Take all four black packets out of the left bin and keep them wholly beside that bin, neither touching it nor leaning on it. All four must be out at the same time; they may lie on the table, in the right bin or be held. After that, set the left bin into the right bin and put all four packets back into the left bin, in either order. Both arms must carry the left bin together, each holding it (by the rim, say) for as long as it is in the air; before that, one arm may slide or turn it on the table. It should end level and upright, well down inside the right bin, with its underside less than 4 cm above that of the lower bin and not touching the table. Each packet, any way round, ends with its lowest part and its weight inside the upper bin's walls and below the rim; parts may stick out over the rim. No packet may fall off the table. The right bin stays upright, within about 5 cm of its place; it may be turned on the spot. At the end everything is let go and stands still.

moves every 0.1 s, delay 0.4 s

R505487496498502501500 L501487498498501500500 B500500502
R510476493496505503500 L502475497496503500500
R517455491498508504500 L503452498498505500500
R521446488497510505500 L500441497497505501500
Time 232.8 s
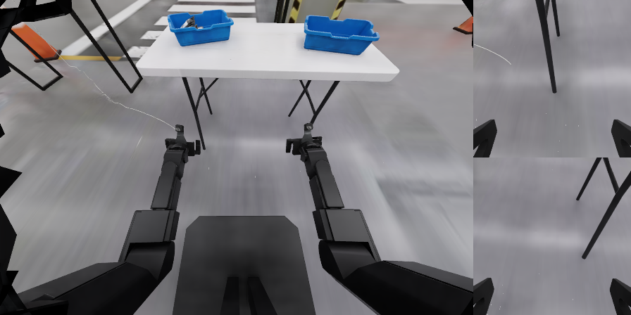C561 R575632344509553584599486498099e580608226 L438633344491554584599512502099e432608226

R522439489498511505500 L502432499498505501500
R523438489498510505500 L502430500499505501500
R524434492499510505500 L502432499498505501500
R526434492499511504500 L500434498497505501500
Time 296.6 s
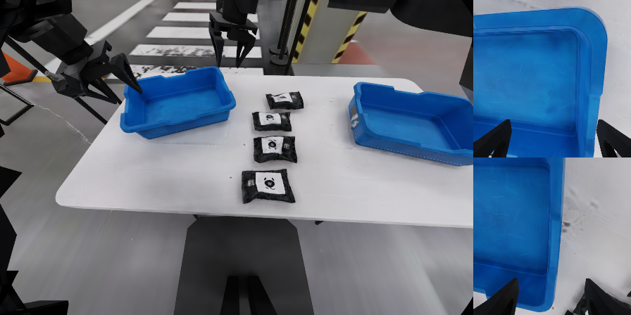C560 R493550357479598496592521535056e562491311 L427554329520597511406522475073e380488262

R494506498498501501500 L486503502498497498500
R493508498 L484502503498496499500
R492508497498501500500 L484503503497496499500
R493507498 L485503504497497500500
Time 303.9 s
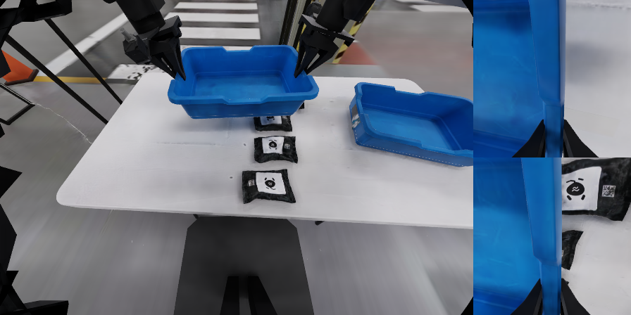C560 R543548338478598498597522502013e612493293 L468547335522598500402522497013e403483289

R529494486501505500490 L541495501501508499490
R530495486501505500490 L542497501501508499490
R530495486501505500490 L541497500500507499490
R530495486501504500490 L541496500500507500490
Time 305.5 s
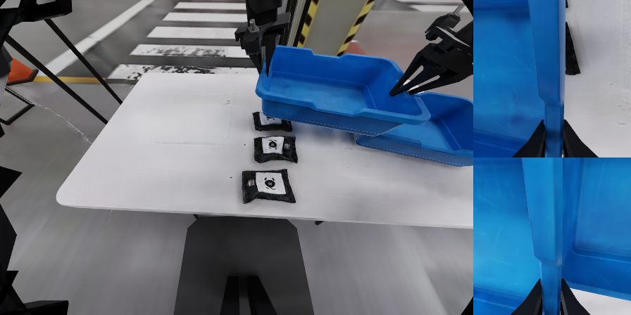C560 R593547317478597505593523472013e641497252 L521546338521598493406522527013e445482307

R513498498 L514498498
R509498499 L509498499
R508498500 L508498499
R509498499 L509498499
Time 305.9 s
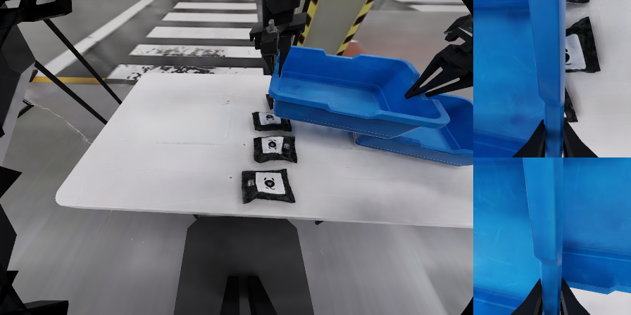C560 R599547316478597506593522472013e643496246 L527546337521598493407522528013e451482308

R510498498e500493492 L510498499
R510498498e500492492 L509498499
R509498499 L508498500
R505498500 L505498500
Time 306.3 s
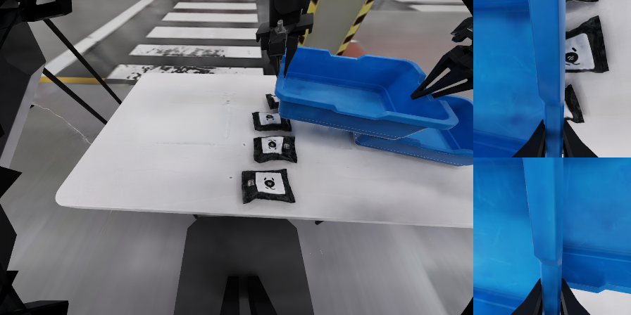C560 R602547315478597506593522472013e643497244 L529546337521598493407522528013e454482308

R503498499 L503498500
R502498499 L502498500
R502498500 L502497500
R503497500 L502497500
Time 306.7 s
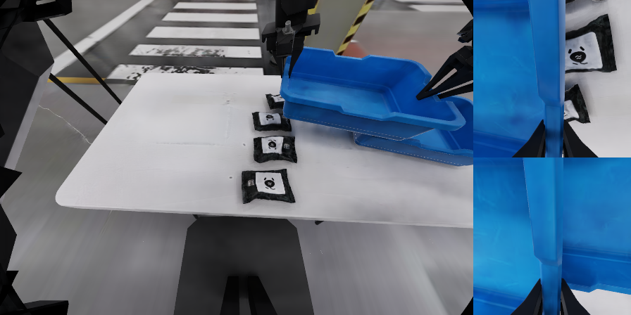C560 R604547315479598506593522472013e643495243 L532546337521598493407522528013e456482308

R502497500 L502498500
R501498500 L502499500
hold
hold
hold
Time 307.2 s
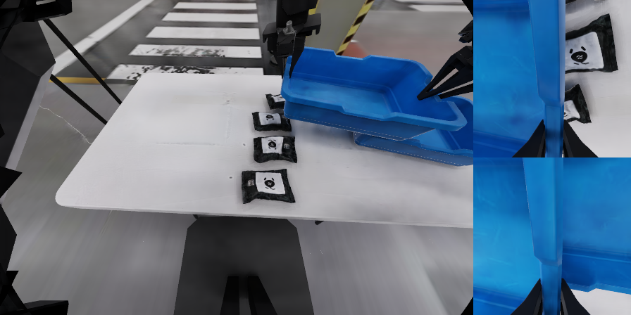C560 R604547315479598506593522472013e644495242 L532546337521598493407522528013e456482308

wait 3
B500496500
B500491500
B499486500
B499482500
B499481500
B498480500
B498481500
B497481500
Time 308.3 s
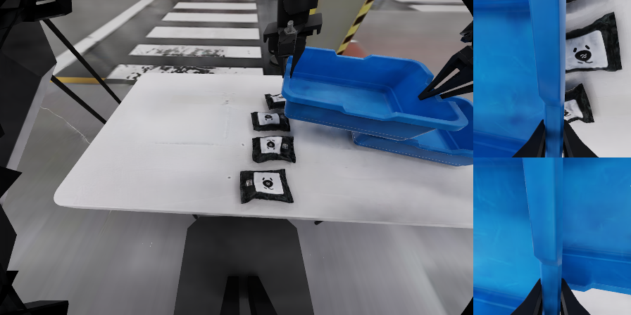C560 R605547315479598506593522471013e645495242 L533546337521598493407522528013e458482308

B497481500
B497480500
B497480500
B498480500
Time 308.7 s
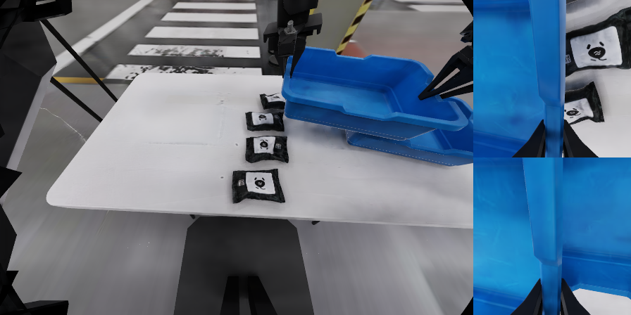C560 R604549313479598506593522472013e643498241 L532548335521598494407522528013e456485306

B498480500
B498480500
B497480500
B497480500
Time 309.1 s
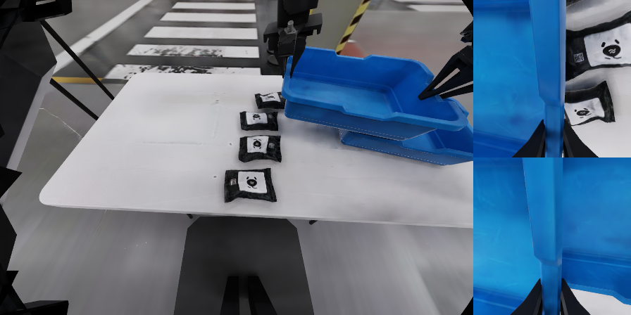C560 R604551314479598507593522470013e643499241 L533550337521598493407522529013e456486310

B497481500
B497481500
B497481500
B497480500
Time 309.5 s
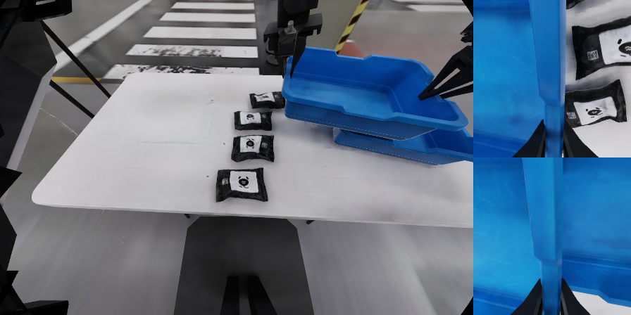C560 R609549316479598506594522473013e650497244 L537548337521598494406522527013e462484308

B497480500
B497480500
B498480500
B498480500
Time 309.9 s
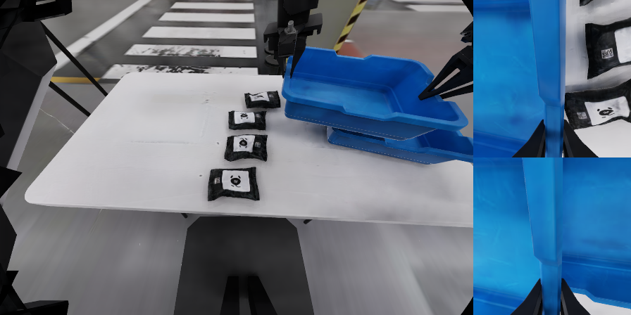C561 R606551315479598506593522472013e645500242 L533550336521598494406522528013e458487307

B498480500
B497481500
B497481500
B497481500
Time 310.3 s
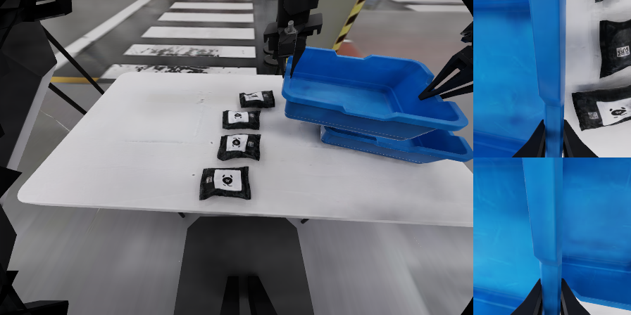C561 R604548314479598506593522472013e644497242 L532548335521598494406522528013e456484307

B497480500
B497480500
B497480500
B497480500
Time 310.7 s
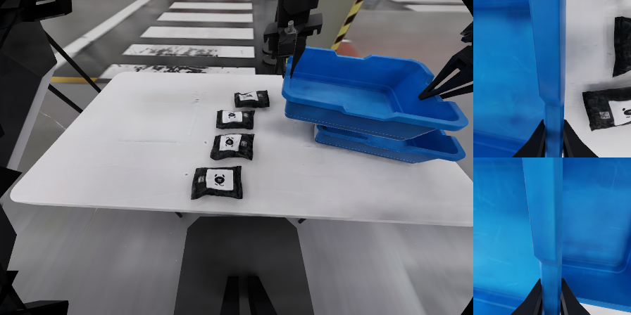C561 R610548312479598506593522471013e649496239 L538547334521598494407522528013e462483305

B498480500
B498480500
B498480500
B497481500
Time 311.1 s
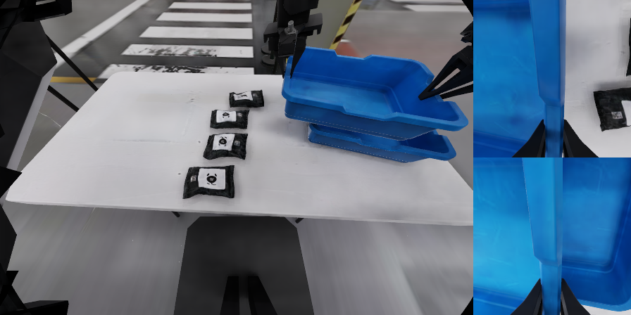C560 R605547313479598506594522472013e645496241 L532546335521598494406522527013e457483306

B497481500
B497481500
B497480500
B497480500
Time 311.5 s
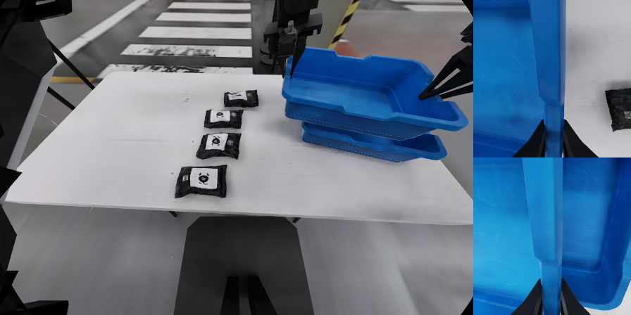C560 R606548315479598506593522471013e645497242 L534547337521598493407522529013e458484309

B497480500
B497480500
B497480500
B498480500
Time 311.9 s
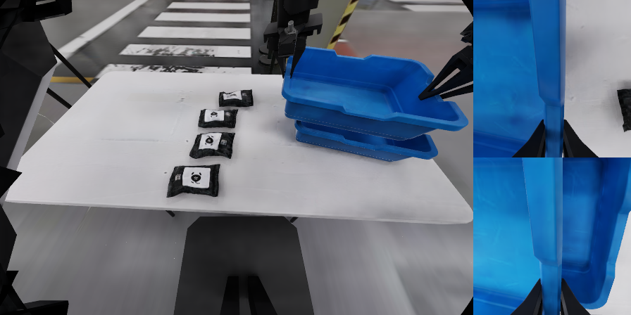C560 R605548314479598506593522472013e645497242 L533548336521598494406522527013e457484307

B498480500
B498481500
B497481500
B497481500
